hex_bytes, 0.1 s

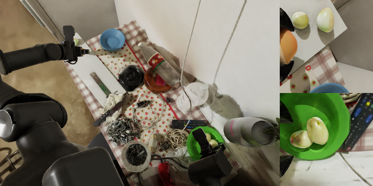R 381 964 -31, 41 90 16, 80 -44 41, 64. L -360 989 537, -2 88 47, 100 0 4, 57. Camera 1063, 0 96 27, 100 0 0

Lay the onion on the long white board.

8008008008008008006727BF7F586E800800800D60
